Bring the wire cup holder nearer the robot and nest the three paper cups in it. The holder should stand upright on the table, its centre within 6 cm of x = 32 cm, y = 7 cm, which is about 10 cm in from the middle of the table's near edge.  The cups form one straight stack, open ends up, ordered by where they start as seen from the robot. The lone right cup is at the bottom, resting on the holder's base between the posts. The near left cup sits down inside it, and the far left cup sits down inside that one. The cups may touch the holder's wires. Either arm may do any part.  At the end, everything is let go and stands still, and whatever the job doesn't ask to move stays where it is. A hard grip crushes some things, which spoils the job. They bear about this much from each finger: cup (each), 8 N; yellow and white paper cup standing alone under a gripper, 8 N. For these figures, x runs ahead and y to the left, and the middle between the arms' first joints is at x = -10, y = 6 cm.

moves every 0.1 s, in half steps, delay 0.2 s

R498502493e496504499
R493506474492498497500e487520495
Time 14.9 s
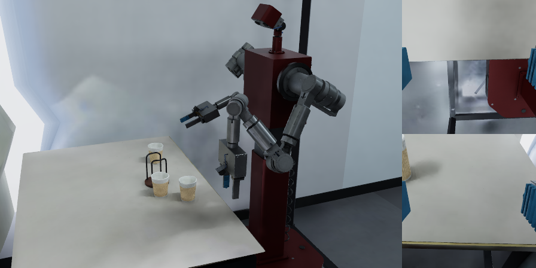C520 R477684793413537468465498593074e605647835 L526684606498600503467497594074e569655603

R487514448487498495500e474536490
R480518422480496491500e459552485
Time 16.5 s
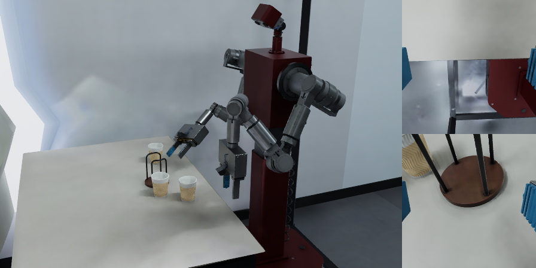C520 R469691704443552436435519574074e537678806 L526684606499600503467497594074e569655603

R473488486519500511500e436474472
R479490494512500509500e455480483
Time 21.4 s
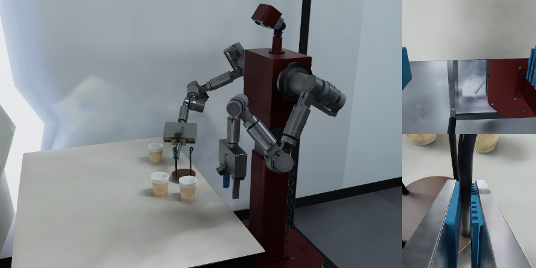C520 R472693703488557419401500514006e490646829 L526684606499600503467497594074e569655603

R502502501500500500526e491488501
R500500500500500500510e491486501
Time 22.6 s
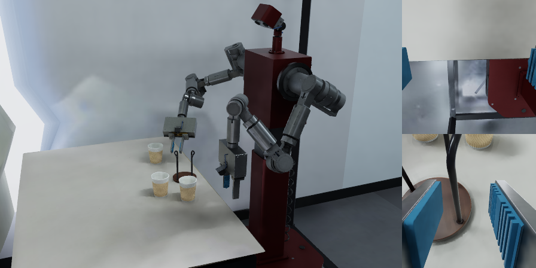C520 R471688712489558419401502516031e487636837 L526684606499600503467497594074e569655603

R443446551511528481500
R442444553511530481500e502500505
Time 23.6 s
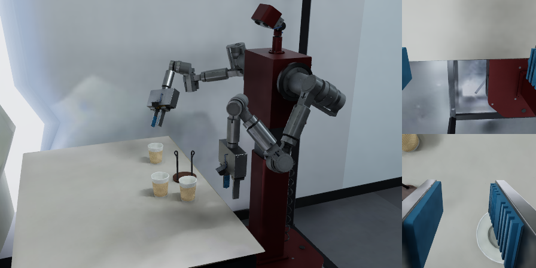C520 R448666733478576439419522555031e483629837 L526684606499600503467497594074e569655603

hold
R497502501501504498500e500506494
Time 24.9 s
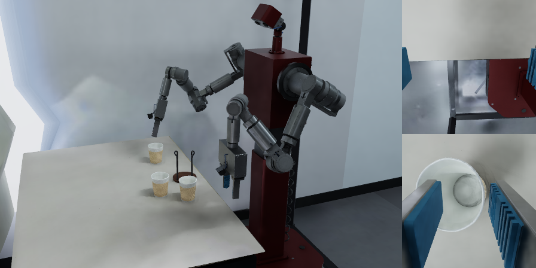C520 R445685749477593471488527596030e490650814 L526684606499600503467497594074e569655603

hold
hold
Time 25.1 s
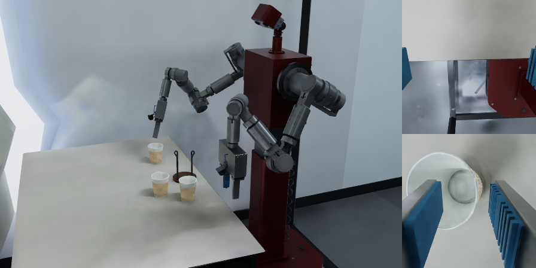C520 R445686749478594472491526596031e490651813 L526684606499600503467497594074e569655603

hold
R501512498
R499524497
R499528497
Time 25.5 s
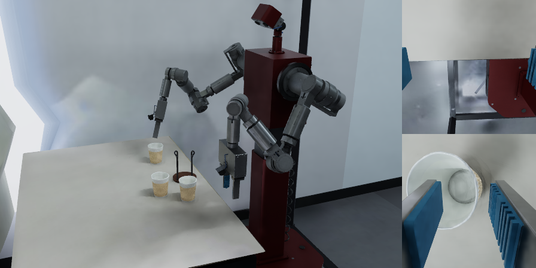C520 R445686749478594472491526596031e491652813 L526684606499600503467497594074e569655603

R501528498
R501528498
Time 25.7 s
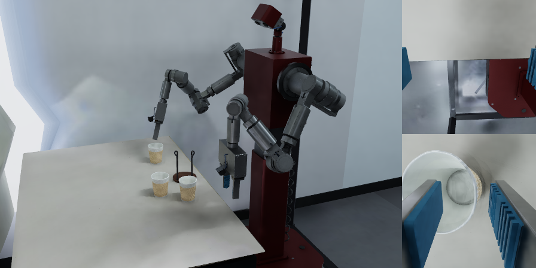C520 R445689749478594472491527596031e492653814 L526684606499600503467497594074e569655603

R501528498
R501528498
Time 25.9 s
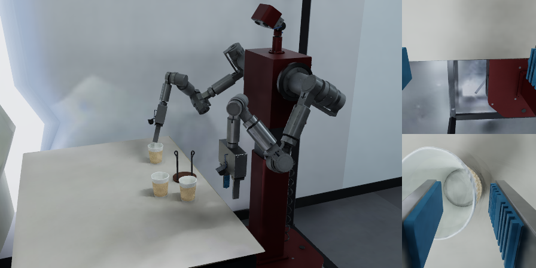C520 R445692749478594472491527596031e493654814 L526684606499600503467497594074e569655603

R501528496
R501518498
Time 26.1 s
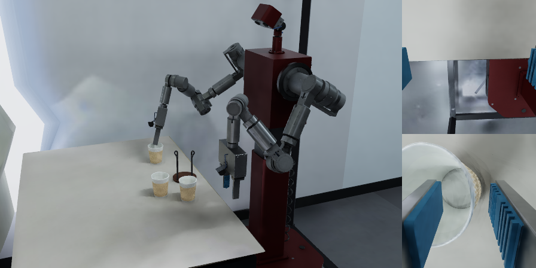C520 R445695748478594472491527596031e494655814 L526684606499600503467497594074e569655603

R500504500500500500476
R498500499500500500476
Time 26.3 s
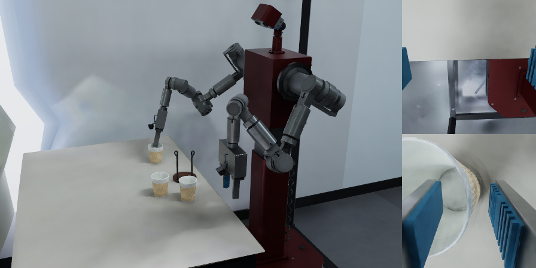C520 R445697748478594472491527596030e495656815 L526684606499600503467497594074e569655603

R500500500500500500493
hold
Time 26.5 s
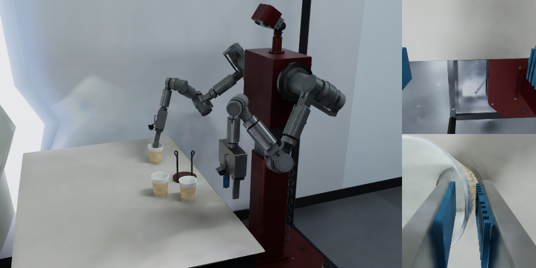C520 R445698748478594472491526596009e495656815 L526684606499600503467497594074e569655603

hold
hold
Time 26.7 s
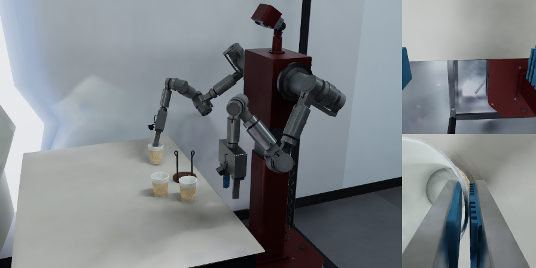C520 R445698748478594472491526596005e495656815 L526684606499600503467497594074e569655603

hold
R500482500
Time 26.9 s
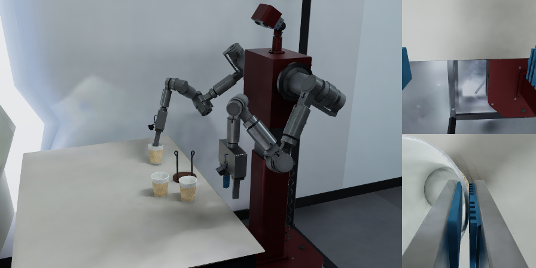C520 R445698748478594472491526596004e495656815 L526684606499600503467497594074e569655603

R500466500
R513452481
R528442465503496499500
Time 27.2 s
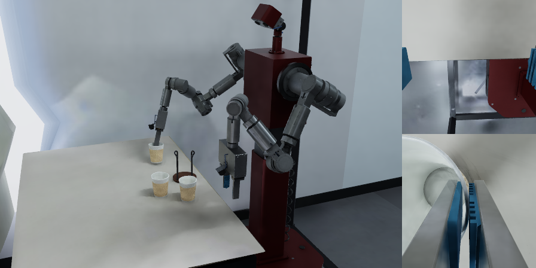C520 R445696749479594473491526596004e494656814 L526684606499600503467497594074e569655603

R539440452504494499500
R545440442502496501500e492480429
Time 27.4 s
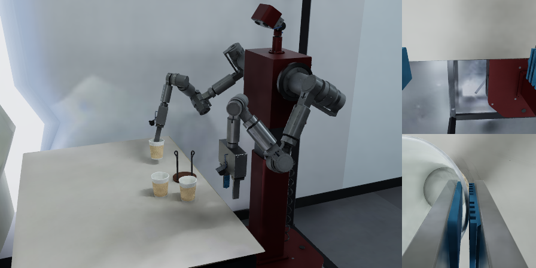C520 R447691746479594473491526596004e492653811 L526684606499600503467497594074e569655603

R547438441502494501500e497480422
R551438438502494501500
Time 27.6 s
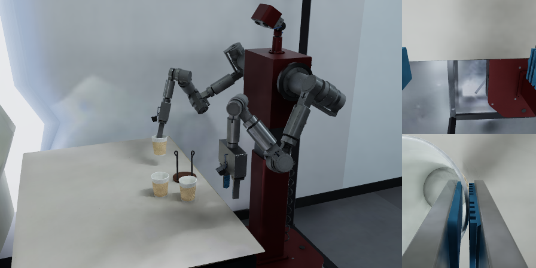C520 R452684740480594474489524596004e490651805 L526684606499600503467497594074e569655603

R549438437502494501500
R548438439504494501500
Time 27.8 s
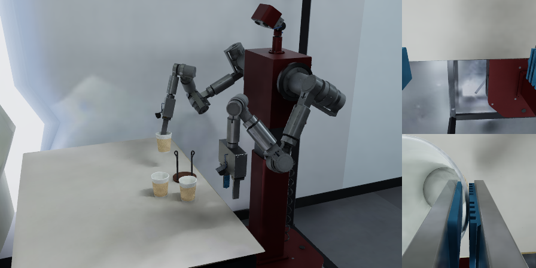C520 R457677734480595474488524596004e490648797 L526684606499600503467497594074e569655603

R542446449
R535452455502494501500
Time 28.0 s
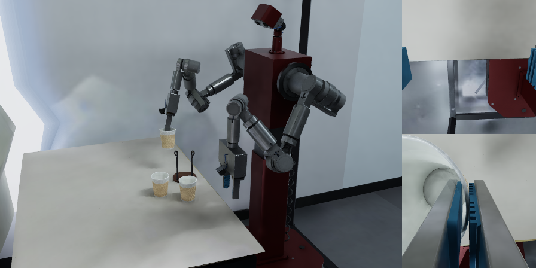C520 R462671727480595475486523596004e489644789 L526684606499600503467497594074e569655603

R520474473
R505494493e507500488
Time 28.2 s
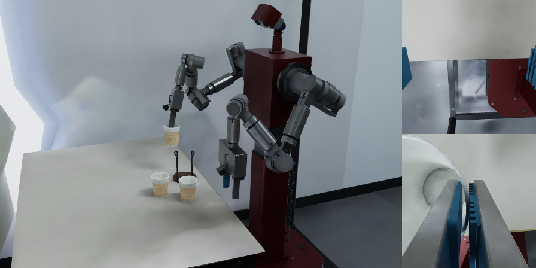C520 R467665722481595475484522596004e489640783 L526684606499600503467497594074e569655603

hold
hold
